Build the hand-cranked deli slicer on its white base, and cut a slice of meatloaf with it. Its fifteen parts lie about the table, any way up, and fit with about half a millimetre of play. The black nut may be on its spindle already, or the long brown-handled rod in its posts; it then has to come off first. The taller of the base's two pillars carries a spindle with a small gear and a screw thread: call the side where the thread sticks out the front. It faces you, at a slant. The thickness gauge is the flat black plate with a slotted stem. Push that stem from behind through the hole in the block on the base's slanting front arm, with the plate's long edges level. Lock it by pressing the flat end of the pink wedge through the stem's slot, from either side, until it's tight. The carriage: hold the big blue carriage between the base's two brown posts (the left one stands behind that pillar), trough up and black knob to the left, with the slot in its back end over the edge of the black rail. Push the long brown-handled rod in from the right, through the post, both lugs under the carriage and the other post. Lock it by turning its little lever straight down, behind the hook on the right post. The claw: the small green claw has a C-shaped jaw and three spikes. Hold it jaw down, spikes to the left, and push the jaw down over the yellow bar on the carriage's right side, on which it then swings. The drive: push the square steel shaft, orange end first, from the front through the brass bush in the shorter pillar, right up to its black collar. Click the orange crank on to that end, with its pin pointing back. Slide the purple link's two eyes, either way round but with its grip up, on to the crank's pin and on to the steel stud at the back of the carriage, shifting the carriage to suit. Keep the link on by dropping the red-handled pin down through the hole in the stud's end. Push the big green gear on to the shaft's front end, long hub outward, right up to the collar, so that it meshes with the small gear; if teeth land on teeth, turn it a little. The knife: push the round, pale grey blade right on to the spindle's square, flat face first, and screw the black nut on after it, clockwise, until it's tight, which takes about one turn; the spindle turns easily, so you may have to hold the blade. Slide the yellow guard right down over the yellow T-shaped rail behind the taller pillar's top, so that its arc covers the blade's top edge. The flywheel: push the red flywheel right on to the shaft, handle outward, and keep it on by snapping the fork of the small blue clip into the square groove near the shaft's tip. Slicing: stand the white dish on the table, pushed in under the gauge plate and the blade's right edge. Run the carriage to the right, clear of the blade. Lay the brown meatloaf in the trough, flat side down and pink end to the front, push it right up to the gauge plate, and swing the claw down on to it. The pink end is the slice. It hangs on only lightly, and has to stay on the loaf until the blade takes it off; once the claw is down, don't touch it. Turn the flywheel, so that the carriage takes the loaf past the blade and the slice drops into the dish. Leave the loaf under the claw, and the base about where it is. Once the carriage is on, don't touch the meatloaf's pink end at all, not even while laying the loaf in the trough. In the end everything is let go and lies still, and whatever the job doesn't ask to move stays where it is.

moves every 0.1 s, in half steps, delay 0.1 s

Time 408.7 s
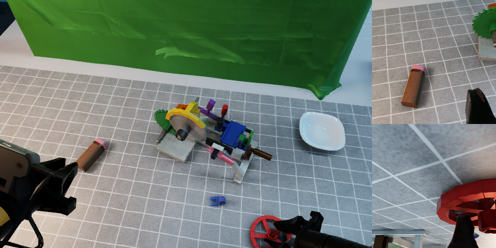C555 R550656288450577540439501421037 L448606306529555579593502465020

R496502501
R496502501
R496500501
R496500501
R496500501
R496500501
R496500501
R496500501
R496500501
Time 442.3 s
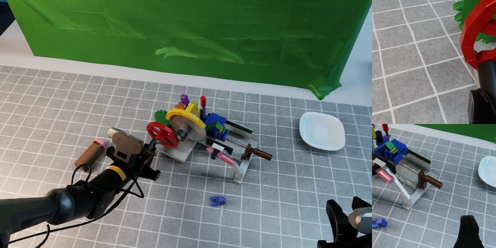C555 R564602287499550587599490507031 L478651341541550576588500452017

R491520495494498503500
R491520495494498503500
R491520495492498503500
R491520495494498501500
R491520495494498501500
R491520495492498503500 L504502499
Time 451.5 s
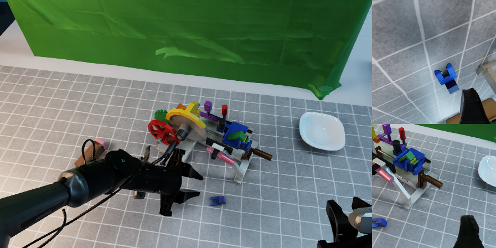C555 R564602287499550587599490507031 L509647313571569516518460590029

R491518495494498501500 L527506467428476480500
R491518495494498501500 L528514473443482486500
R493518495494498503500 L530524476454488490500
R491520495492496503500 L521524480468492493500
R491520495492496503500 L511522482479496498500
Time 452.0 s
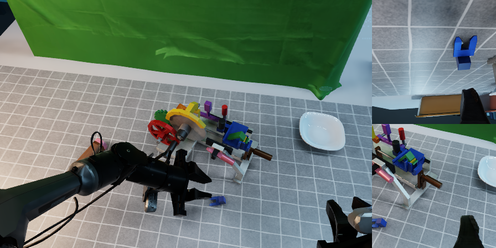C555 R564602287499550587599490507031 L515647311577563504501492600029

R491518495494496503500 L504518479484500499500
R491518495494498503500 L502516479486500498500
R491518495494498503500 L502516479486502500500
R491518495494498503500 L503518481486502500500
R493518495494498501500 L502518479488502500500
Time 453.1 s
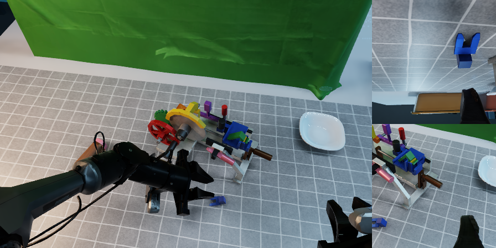C555 R564602287499550587599490507031 L516647311578563504499494600029

R491518495494498501500 L498520478488502500500
R491518495494498501500 L498520478488502502500
R491518495494498501500 L498520478488502502500
R491518495494498503500 L498520478488502502500
R491520495494496503500 L498520478488502502500
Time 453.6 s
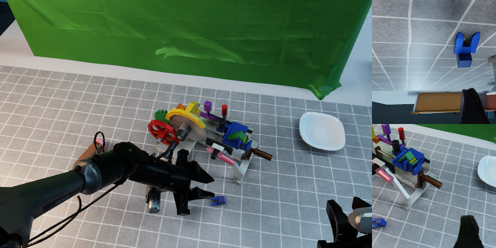C555 R564602287499550587599490507031 L516647311578563504499494600029

R491520495494496503500 L498520478488502502500
R491518495494496503500 L498520478488502502500
R491518495494498503500 L499520480488502502500
R491518495494498503500 L498520478488502502500
R491518495494498503500 L499520480488502502500
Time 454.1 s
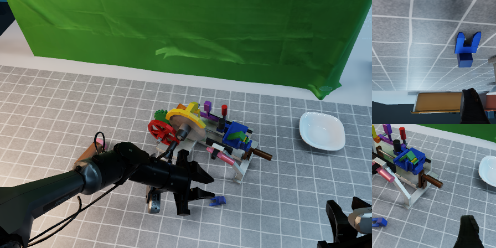C555 R564602287498550587599490507031 L516647311578563504499495600029

R491518495494498503500 L499520480490504502500
R491518495494498501500 L497520482490502502500
R491518495494498503500 L497518482490502502500
R493518495494498503500 L497518482490502502500
R493518495494498503500 L497518482490502502500
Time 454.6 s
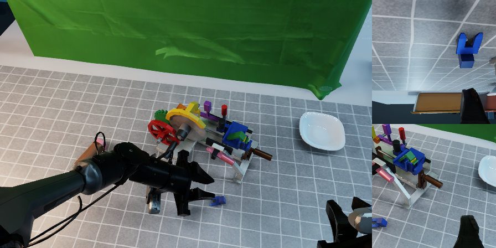C555 R564602287499550587599490507031 L516647311578563504499495600029

R491518495494498501500 L497518482490502502500
R491518495494498501500 L497518482490502502500
R491518495494498503500 L498516486492502501500
R491518495494498503500 L498510490
R491518495494498503500 L499504494
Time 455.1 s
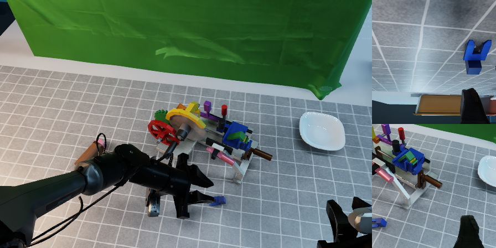C555 R564602287499550587599490507031 L516649309578563501500498600029

R491520495492498503500
R491520495494496503500
R491518495494496503500
R491518495494496503500
R491518495494498503500
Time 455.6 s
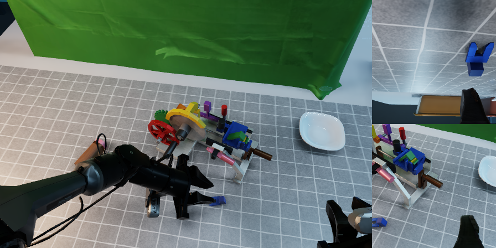C555 R564602287498550587599490508031 L516649309577563501500499600029

R491518495494498501500
R491518495494498503500
R493518495494498503500
R491518495494498503500
R491518495494498503500
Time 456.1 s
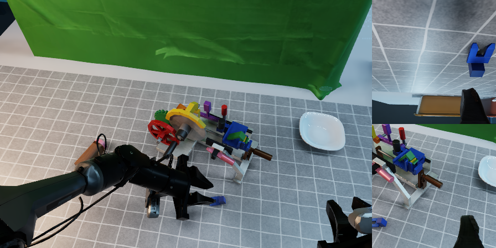C555 R564602287499550587599490507031 L516649308577563500500499600029

R491518495494498503500
R491518495494498503500
R491518495494498503500
R491518495494498503500
R491518495494498503500
R491518495494498501500
R493516497494498501500
R495516497494498501500
R495516497
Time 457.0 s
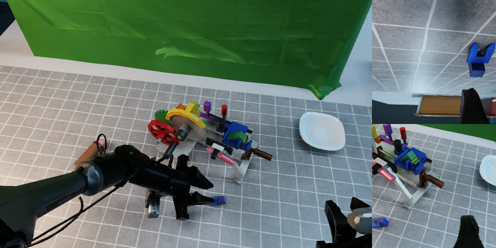C555 R564602287498550587599491507031 L516649308577563500500499600029

R495516497
R495514497
R495514497
R495514497 L523514502
R495514495 L559544502500502498500
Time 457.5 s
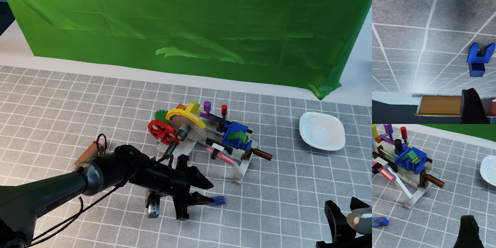C555 R564602287498550587599490508031 L516650308577563500500500600029

R495514495 L576556503
R495514497 L555540511
R495516497 L527516516506498499500
R495516497 L509506515506498501500
R495514497 L503500516506498501500
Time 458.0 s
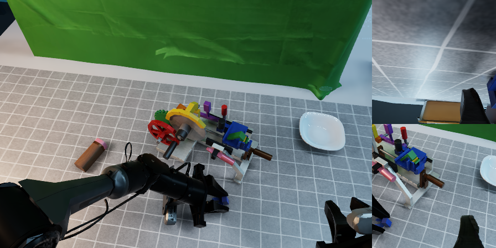C555 R564602287498550587599490508031 L525657306578563497502503600029

R495514497 L501500516506498501500
R495514495 L503500516506498501500
R495514495 L503500516506498501500
R495514497 L503500516506498501500
R495516497494500503500 L503500516506498501500
R495516497 L503500516506498501500
R495516497 L500500512
R495516497 L499500508
R495514497
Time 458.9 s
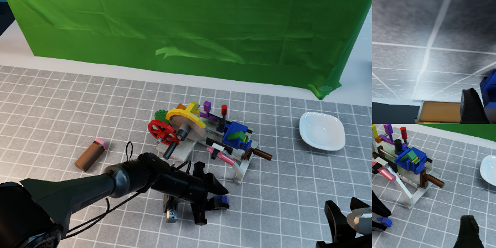C555 R564602287498550587599491508031 L525657308578563499501501600029

R495514497
R497514496
R497514496
R495514497
R495514497
R495514497
R495514497
R495514495
R495514495
R495516497
R495516497
R495516497
R495516497
R495516497 L500500500500500500470
R495516497 L500500500500500500470
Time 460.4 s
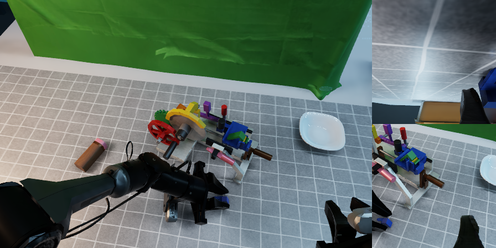C555 R564602287498550587599491507031 L526657308578563499501500600017

R495516497 L500502498500500500483
R495514497 L500502498500500500488
R495514497 L500502498500500500488
R495514497 L500502500498498500488
R495514497
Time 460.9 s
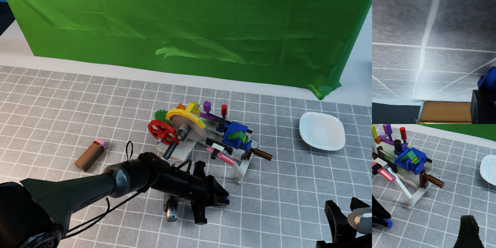C555 R564602287498550587599491507031 L526657308578563499501500600013

R495514497
R495514497
R495514497
R495514497
R495514495
R495514495
R495514497
R495516497
R495516497
R495516497
R495516497
R495516497
R495514497
R495514497
R495512497
R495512497
R497512496
R497512496
R497512496
R495512497
R495512497
R495512497
R497510496
R497510496
R497510496 L492472499504502501490
R495510497 L486444498507502505490
R495512497 L441440498531510517490
R495512497 L402444495553520527490
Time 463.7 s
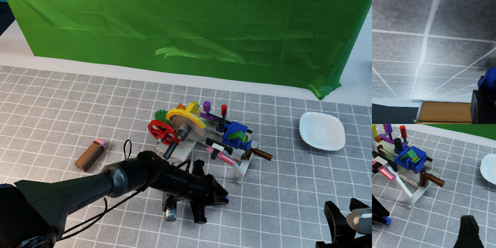C555 R564603287498550586599491507031 L524654308576565500501498600012

R497510496 L381462503573528534490
R497510496 L378474509581534537490
R497510496 L402482521585538536490
R495512497 L422484532587542534490
R495512497 L440488539587544534490
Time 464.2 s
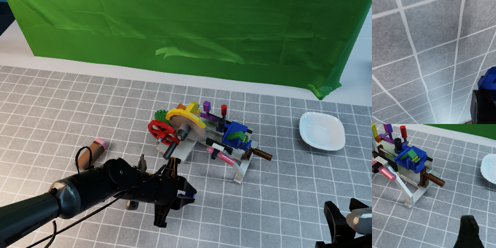C555 R563603287498550586599491508031 L502648309562576522528453584012

R498512498 L448488541585546536490
R498510498 L451488543582546540490
R497510496 L453486543581544545490
R495510497 L450484539578542549490
R495510497 L447484536574542554490
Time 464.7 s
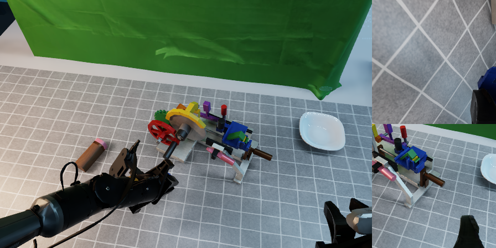C555 R563603287498550586599491508031 L491649317551573545564433537012

R497510496 L445482532569542559490
R497510496 L442482528568544563490
R497510496 L440484529563542570490
R497512496 L436484531560538575490
R497512496 L437490537556534578490
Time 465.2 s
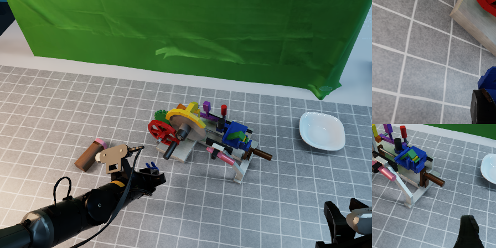C555 R563603287498550586599491508031 L481649322538569561590456494012

R498510498 L439494543555532580490
R496510499 L466502559556536576490
R495510497 L488512573555542574490
R497510496 L523516571553546560490
R497510496 L544512565549550548490
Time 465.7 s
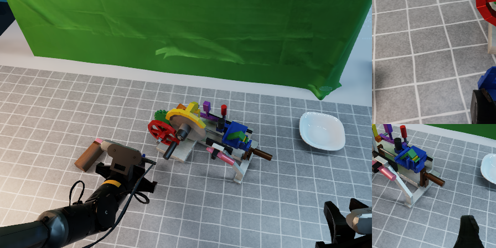C555 R563603287498550586599491508031 L472652332521560577593513465012

R497510496 L549496562537536526490
R495510497 L547484561524520510490
R495510497 L532478545514508500490
R498510498 L517478527508502499490
R498510498 L507482515506502499490
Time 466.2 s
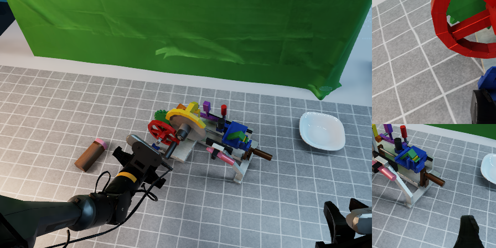C555 R563603287498550586599491508031 L479656341527551582581534452012

R497510496 L506482513506502499490
R495510497 L506482513506502499490
R497510496 L506482513506502499490
R498510498 L506482513506502499490
R498510498 L506482513506502499490
R495510497 L506482513506502499490
R495510497 L506482511506502499490
R497510496 L506482513506502499490
R497510496 L506482513506502499490
R497510496 L506482513506502499490
R498510498 L506482511506502499490
R498510498 L506482513506502499490
R497510496 L506482513506502499490
R497510496 L506482511506502499490
R495510497 L506482511506502499490
R495510497 L506482513506502499490
R497510496 L506482513506502499490
R498510498 L506482511506502499490
R498510498 L506482511506502499490
R497510496 L506482513506502499490
R495510497 L506482513506502499490
R495510497 L506482511506502499490
R497510496 L506478511506500501490
R497510496 L508472511509500503490
R498510498 L508468509509500505490
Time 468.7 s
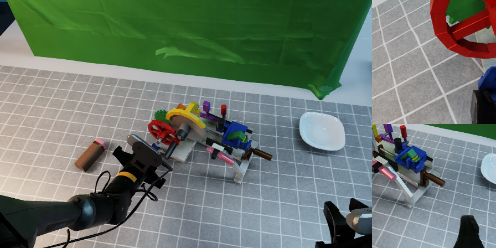C555 R563603287498550586599491508031 L479656341526551582580536452012

R498510498 L508470509508498501490
R497510496 L508470509508498499490
R495510497 L508470509508500497490
R497510496 L508470511508500497490
R497510496 L508470509507500495490
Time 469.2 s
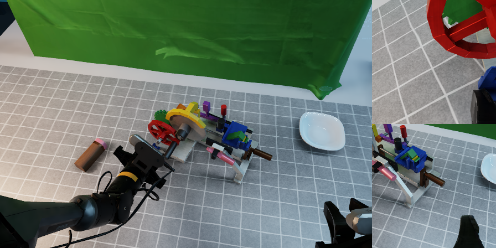C555 R563603287498550586599491508031 L479655341524552582579538452012

R498510498 L508470509507500495490
R498510498 L508472509507500495490
R497510496 L508470509507500495490
R495510497 L508470509507500495490
R497510496 L508472509507500495490
R497510496 L508472509507500495490
R498510498 L508470509507500495490
R495510497 L508470509507500495490
R495510497 L508470509507500495490
R497510496 L508472509507500495490
R498510498 L508472509507500495490
R498510498 L508474509507500495490
R495510497 L505480505506500497490
R495510497 L503486504
R497510496 L502486502
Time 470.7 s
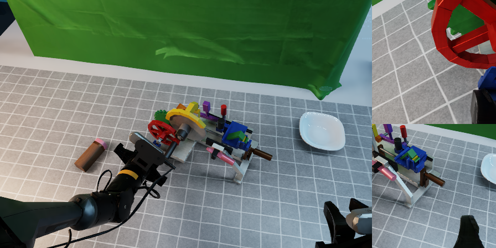C555 R563603287498550586599491508031 L479653342525550583580538453012

R497510496 L502488502
R497510496 L502488502
R498510498 L502488502
R498510498 L502488502
R497510496 L502490502
R497510496 L502490502
R495510497 L500490502
R495510497 L500492502
R497510496 L504486501506498497490
R498510498 L508482499510496496490
R498510498 L508482499510496496490
R495510497 L508482497508496497490
R495510497 L506484497
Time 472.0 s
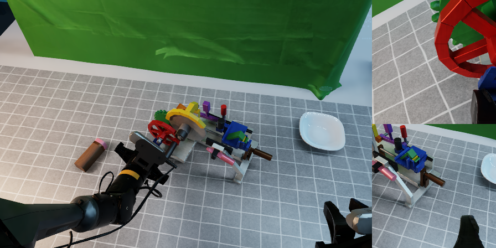C555 R563603287498550586599491508031 L480651342525546586581538456012

R497510496 L504486497
R498510498 L506482497
R498510498 L508480497
R497510496 L508480497
R497510496 L510480496
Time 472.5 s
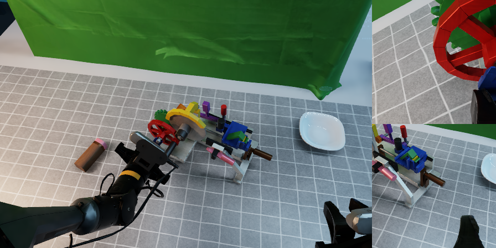C555 R563603287498550586599491508031 L481649342524545586581539457012

R497510496 L510478496
R498510498 L511476496
R498510498 L510480498
R497510496 L508486499
R497510496 L504492499
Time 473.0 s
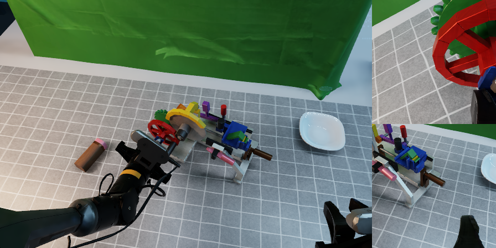C555 R563603287498550586599491508031 L482647341524545586581539457012

R497510496 L504492499
R498510498 L504492499
R498510498 L504492499
R497510496 L504492499
R497510496 L504492499
R497510496 L504494499
R498510498 L502496500
R495510497 L502496500
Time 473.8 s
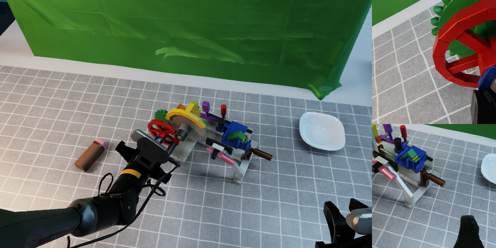C555 R563603287498550586599491508031 L482646341524545586582539457012

R497510496 L502496500
R497510496 L502496500
R498510498 L502496500
R496510499 L502496500
R497510496 L502496500
R497510496 L502496500
R497508496
R498510498
R498510498
R495510497
R497510496
R497510496
R498510498
R495510497
R495510497 L500498502
R497510496 L502496500
R498510498 L502494500
R498510498 L502494500
R497510496 L502494500
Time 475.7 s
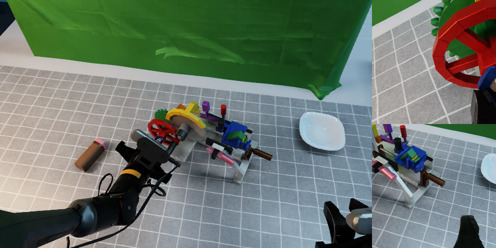C555 R563603287498550586599491508031 L482646341524545586582538457012

R497508496 L504492501
R497510496 L504492501
R495510497 L504494501
R495510497 L504492501
R498510498 L504492501
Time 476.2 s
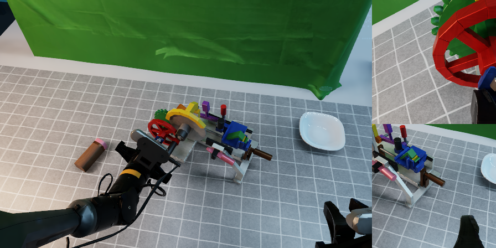C555 R563603287498550586599491508031 L482646341523546586582538457012

R498510498 L504492501
R497510496 L504492501
R497510496 L504492501
R497510496 L504494501
R498510498 L504494501
R498510498 L502494502
R495510497 L502494502
R497510496 L504494501
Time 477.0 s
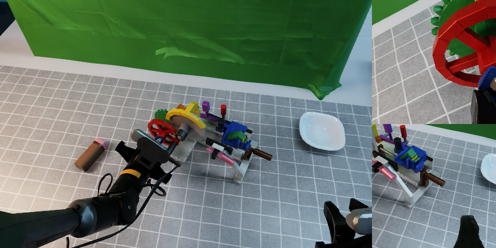C555 R563603287498550586599491508031 L482646341523546586582538457012

R497510496 L504494501
R498510498 L502494502
R497510496 L502494502
R495510497 L504494501
R495510497 L504494501
R497510496 L502494502
R498510498 L504494501
R498510498 L504494501
R497510496 L502494502
R497510496 L504494501
R497510496 L504494501
R495510497 L502494502
R496510499 L502494502
R498510498 L502498502
R497510496 L502502502500500500490
R497508496 L500506502
R495510497 L500510502
R498510498 L500508502
R498510498 L500508502
R497510496 L500508502
R497508496 L500508502
R497510496 L500508502
R498510498 L500508502
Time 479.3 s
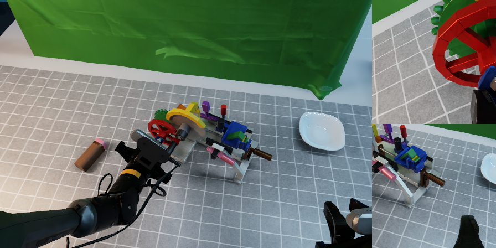C555 R563603287498550586599491508031 L482646341523546586582538457012

R495510497 L500508502
R495510497 L498506500
R497510496 L498506500
R498510498 L498506500
R498510498 L498506500
R497510496 L498506500
R497510496 L498506500
R495510497 L498504498
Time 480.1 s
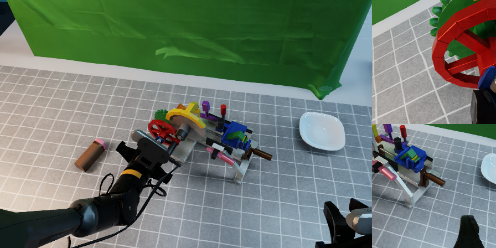C555 R563603287498550586599491508031 L482646341524545586582538457012

R495510497
R498510498
R498510498
R498510498
R497510496
R497508496
R495508497
R497510496
R498510498
R498510498
R495510497
R497508496
R497510496
R486506527486490492500 L500500500500500500514
R477504557475480486500 L500500500500500500510
R461508590466464480500 L500500500500500500507
R448520607460454479500
R436534611461444485500 L489500470
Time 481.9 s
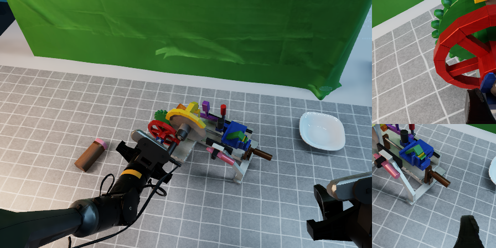C555 R559603299491563577596484524031 L482646341523544587582539458022

R434544609463440488500 L476494441
R431550607471434497500 L456488424490498502500
R431552605478432502500 L442484421482496503500
R432558601485430509500 L440486448472494505500
R432560597490428514500 L444496469463494507500
